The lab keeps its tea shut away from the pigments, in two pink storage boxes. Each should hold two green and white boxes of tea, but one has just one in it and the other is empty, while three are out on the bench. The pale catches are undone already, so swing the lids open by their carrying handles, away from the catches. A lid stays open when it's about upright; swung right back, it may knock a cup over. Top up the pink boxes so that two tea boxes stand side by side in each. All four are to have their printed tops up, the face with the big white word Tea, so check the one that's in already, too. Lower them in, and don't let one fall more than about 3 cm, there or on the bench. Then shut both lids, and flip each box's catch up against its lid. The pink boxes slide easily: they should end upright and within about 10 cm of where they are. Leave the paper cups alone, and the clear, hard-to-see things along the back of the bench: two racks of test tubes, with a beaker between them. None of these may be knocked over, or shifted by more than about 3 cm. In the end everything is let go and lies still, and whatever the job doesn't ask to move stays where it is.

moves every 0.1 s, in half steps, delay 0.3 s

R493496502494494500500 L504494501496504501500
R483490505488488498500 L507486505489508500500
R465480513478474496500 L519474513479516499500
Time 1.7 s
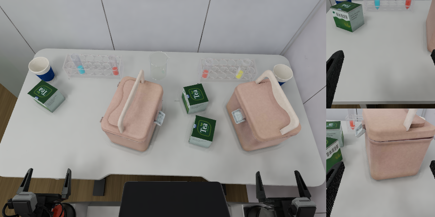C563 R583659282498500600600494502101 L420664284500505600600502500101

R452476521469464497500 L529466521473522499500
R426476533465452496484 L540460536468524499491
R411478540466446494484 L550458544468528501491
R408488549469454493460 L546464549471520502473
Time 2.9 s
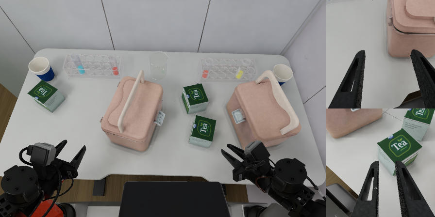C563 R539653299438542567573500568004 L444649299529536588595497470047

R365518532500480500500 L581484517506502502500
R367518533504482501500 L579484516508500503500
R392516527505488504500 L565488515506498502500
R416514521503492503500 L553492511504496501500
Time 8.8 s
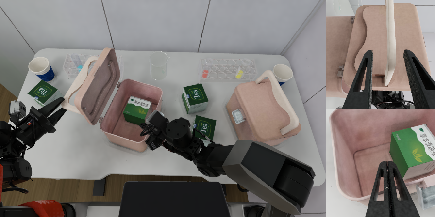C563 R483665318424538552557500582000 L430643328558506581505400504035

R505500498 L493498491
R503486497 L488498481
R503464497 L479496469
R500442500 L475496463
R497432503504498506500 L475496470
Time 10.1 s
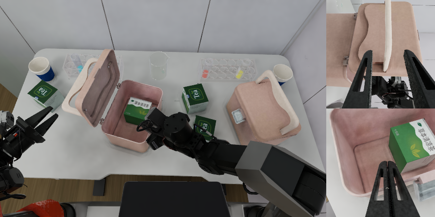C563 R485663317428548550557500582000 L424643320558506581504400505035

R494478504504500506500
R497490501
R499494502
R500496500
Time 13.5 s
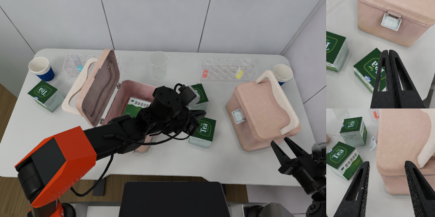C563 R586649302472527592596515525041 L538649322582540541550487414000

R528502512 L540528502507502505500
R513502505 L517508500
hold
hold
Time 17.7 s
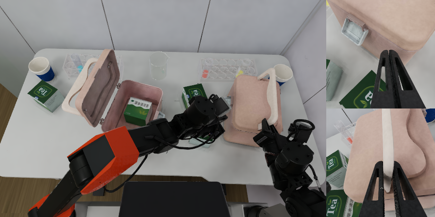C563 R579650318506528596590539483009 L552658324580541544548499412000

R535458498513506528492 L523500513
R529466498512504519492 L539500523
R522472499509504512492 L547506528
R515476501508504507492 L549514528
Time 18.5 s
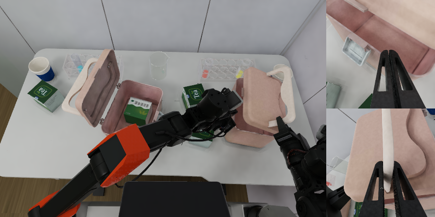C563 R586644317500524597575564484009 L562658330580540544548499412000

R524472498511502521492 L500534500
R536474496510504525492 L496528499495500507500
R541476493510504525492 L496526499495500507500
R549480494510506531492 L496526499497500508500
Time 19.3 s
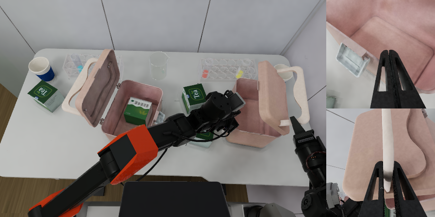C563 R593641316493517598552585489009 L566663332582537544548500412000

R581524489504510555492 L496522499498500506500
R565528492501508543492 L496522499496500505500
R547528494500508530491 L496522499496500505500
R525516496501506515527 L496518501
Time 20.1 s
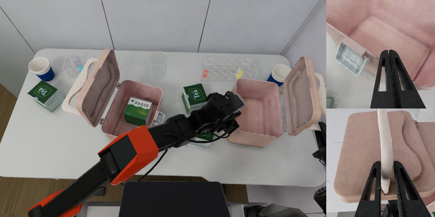C563 R612643313491506599502600494023 L566663331582537544547500412000

L496516501
L496516501
R497498486 L496498501
R491498471 L496482501
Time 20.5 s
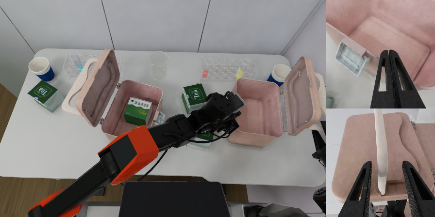C563 R612644313492506599502600494035 L566663331582537544547500412000

R488496457 L497460501
R486494450 L501440503
R491494461 L504434506504500495500
R498492476 L506430506506500489500
R500494489 L509436505507500486500
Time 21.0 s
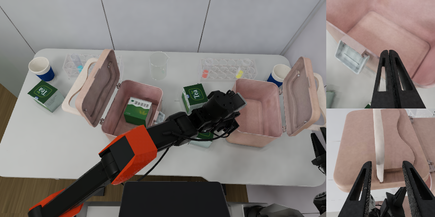C563 R610644307490507599500600493035 L565663330579544542547499412000

R501496496 L507438505507500486500
L508442503509500486500
L508444503509500486500
L508444503507500486500
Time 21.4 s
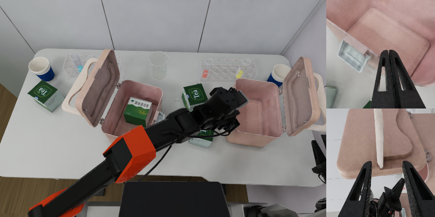C563 R609644303492506599500600494035 L564662330578547542548499412000

L508444503507500486500
L504454501506500489500
L502470501505500493500
L502486501
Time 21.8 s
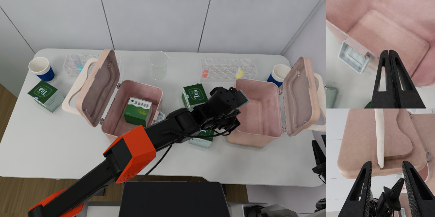C563 R609644303492506599501600494035 L565661331578545542548499412000

hold
hold
hold
hold
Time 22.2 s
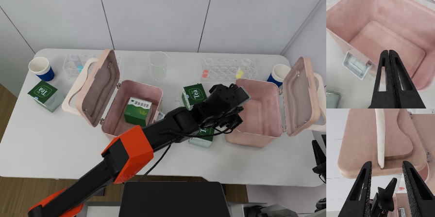C563 R609644303492506599501600494035 L565655331580541543548500412000

R472486494499498491500 L467498503491494507500
R445470487499496480500 L434496506484486515500
R412446496499478468511 L387486512476476519517
R395434507497462463511 L359480515474472520517
R394432523491446465531 L345484510474470520540
R399434533488438468525 L348488509474468518539
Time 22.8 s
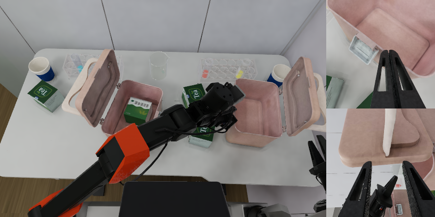C563 R602640301489508599510599493037 L557656331574550545553496415002

R400444547484432475537 L352496504477470517540
R399452555479430475525 L352498504477468517540
R391468565476426478522 L347502500477466515540
R382478572473424482509 L345504499479466516528
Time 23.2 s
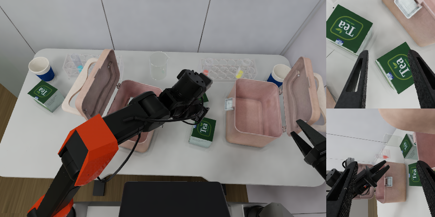C563 R580627307454522586537593496079 L526654333555568548572490431058

R377496577471428485505 L351516495481466517513
R376504578475432487500 L362526493483464517500
R391512567481446489500 L390540488482470519500
R404514559484458492500 L411546487485476518500
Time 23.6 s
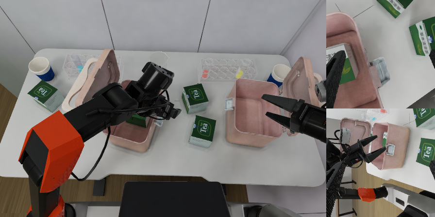C563 R562622317427540555550587502100 L500655334539579548585490448099

R428514540489470494500 L442544490488484515500
R446510532495478496500 L461542490491490514500
R470506517498490499500 L481522493495496507500
R488504509 L492510497
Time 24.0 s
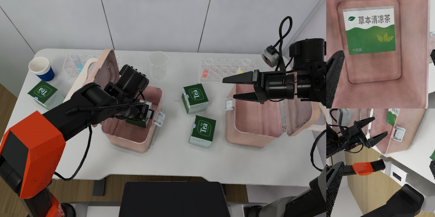C563 R542624329417550522553584509100 L480662332520587545594496466100

hold
hold
hold
L501516509500498500500
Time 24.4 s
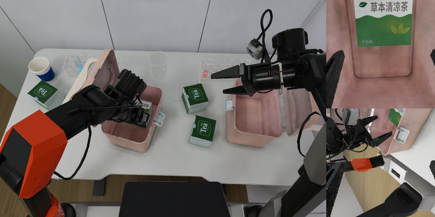C563 R537625332416551516553584512100 L477666331514589543595500469100

L503532516500496500500
L504556523
L502568529497496503500
L503568527
L506562525
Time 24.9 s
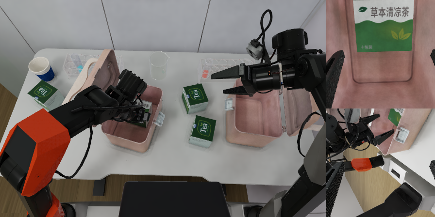C563 R537625332416551516553584512100 L478669333515588544595499470100

L504546518
L502536513
L502518507500500500475
L501508503500500500475
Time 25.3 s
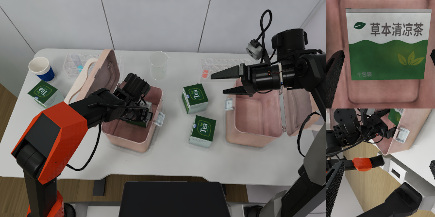C563 R537625332416551516553584512100 L479680338513589544596500472100

L500502500500502500485
L500502500500502500495
hold
hold
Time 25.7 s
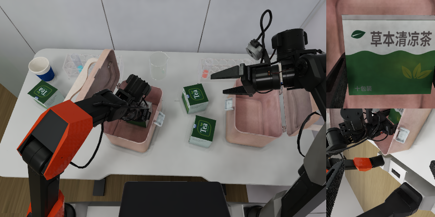C563 R537625332416551516553584512100 L479683340513589544596500472080

L498502499500500500506
L498484499
L498466499
L500438500
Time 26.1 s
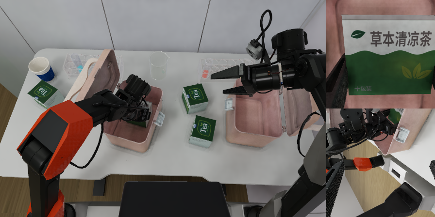C563 R537625332416551516553584512100 L479683340513589544596500471079

L505412504
L506388506506500496500
L504380506
L504384506
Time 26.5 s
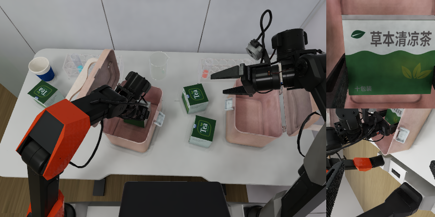C563 R537625332416551516553584512100 L478678339511590541596501472079

L506392506
L519416505506512494500
L533434501509526488500
L573446492516550478500
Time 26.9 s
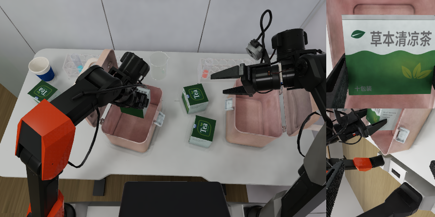C563 R537625332416551516553584512100 L478657339512590543596501472079

L604448484524568470500
L621448476528576463500
L622452468530576464500
L618456468532572465500
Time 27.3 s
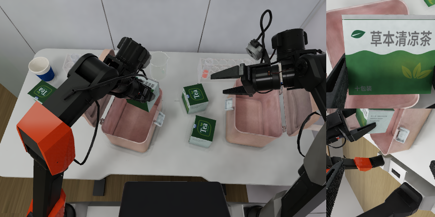C563 R537625332416551516553584512100 L491645339537583543582493442079

L614458467532568465500
L589468471526554469500
L570478477522542476500
L537488486511522487500
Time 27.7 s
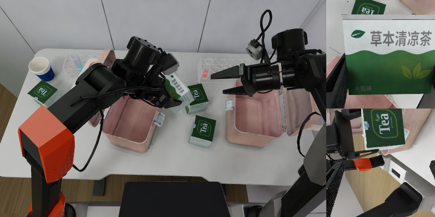C563 R537625332416551516553584512100 L514637333574561528540494408079

L515492493504508495500
L504494495
L504490495
L504490495
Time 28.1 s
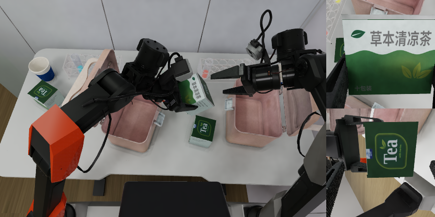C563 R537625332416551516553584512100 L522635331584551519523499403079

L504490495
L501492496
L501496496
hold
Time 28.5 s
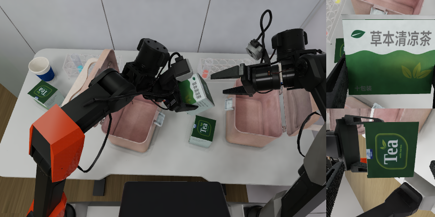C563 R537625332416551516553584512100 L522635331584551519522499403079

hold
hold
hold
hold
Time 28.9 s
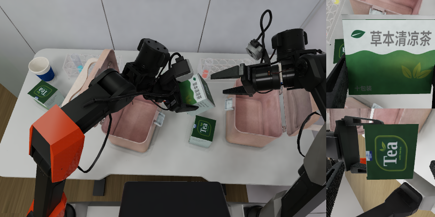C563 R537625332416551516553584512100 L523634330584551518522499402079

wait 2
R492508499
R483516500
R468528499497500501500
R461536501
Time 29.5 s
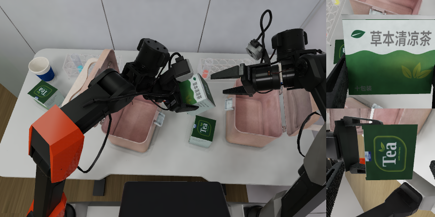C563 R537626332416551516553584512100 L523634330584551518522499402079

R457536501
R456532503
R465522502
R474516501
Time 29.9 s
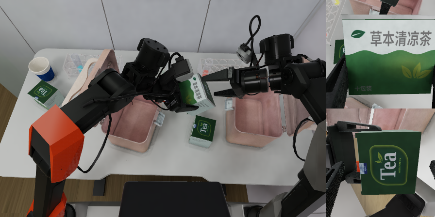C563 R531631333415551516552584511100 L523634330584551518522499402079

R489508500500500500466
R496504501500500500466
R500502500500502500477
R500500500500502500495
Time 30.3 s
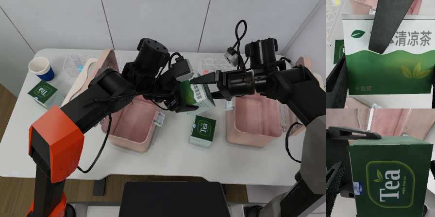C563 R524634333415550516552584511089 L523634330584551518522499402079

hold
hold
hold
R500500500500500500506 L500500500500500500522
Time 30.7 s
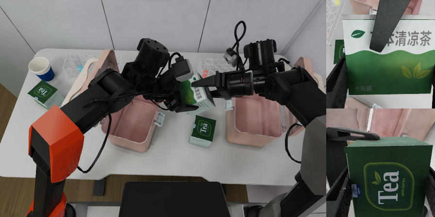C563 R525635333415551516552584511070 L523634330584550518522499402079

L500500500500500500522
L500502500500500500514
L499504502
hold
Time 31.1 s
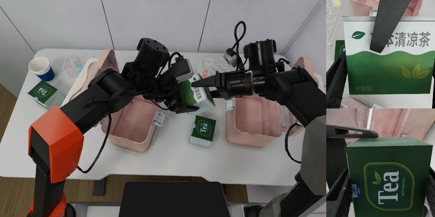C563 R525635333415551516553584510070 L523634330585550519522500402092

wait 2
L484494496
L469484493
L447466487
L430456487
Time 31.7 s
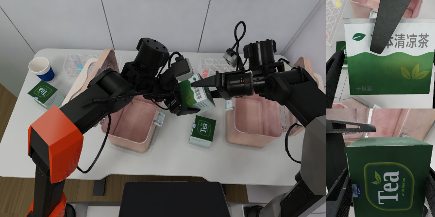C563 R525635333415551516553584510069 L523633330585550518521500402100

R513504500502504494500 L449472494497492503500
R525508501502506488500 L475490499494486506500
R564516500506514470500 L513526505486470514500
R597522503511520457500 L540550508482458521500
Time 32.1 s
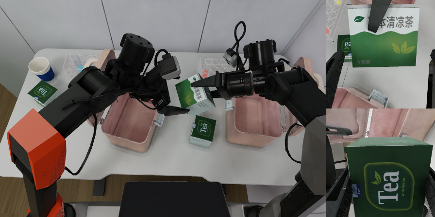C563 R525635333416551517553584510069 L514627327585550518521500402100

R624518498513524447500 L565578502480450525500
R634516495511526440500 L574596501480442527500
R631514490505526438500 L581612493486436522500
R623510489502524441500 L587618489493436519500
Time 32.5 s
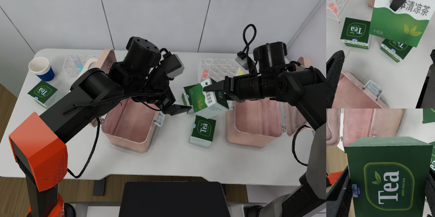C563 R539640333433569527573568508069 L515632329573560534546494411100

R615514487496520441500 L581618470502438511500
R612518485491520442500 L575614457513436505500
R585518488490514456500 L551586446516454502500
R561516490492510469500 L536558447515470499500
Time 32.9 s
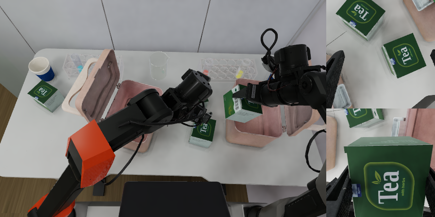C563 R565645332474589537595529495069 L529652330541571557583496445100

R532512494495506485500 L513526469509486499500
R510506495 L503508491
hold
L499496504
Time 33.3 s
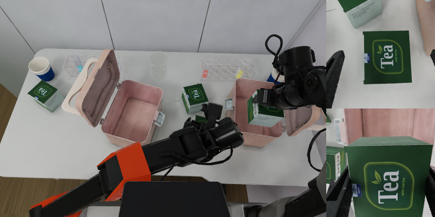C563 R580647330503594534599501486069 L538667321521565573596500472100

L499498504
hold
hold
hold
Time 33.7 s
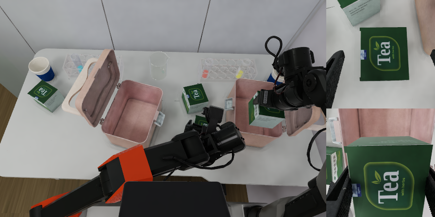C563 R580648329504594533599500485069 L538667320521565573596500473100

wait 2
R502530501 L500512500
R500558500501502498500 L499524502
R500596494 L496542501
R499618491 L494550500
R498618489 L494550498
R498606489 L496544499
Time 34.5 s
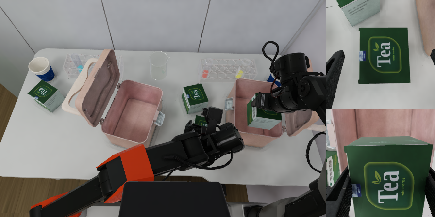C563 R581655330506594534599500485069 L538670321521564574596500473100

R498580493 L498532499
R498564495 L499526497
R497540497 L499518497
R497528497 L499514497
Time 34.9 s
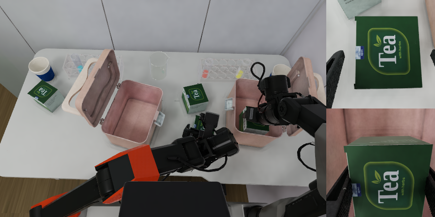C563 R581675329506594534599499485069 L538679321521564574596500473100

R498512499500502500518 L499506497500500500466
R498506499500502500518 L501504498500500500466
R498502499500500500512 L501502498498500499478
L501502498498500499495
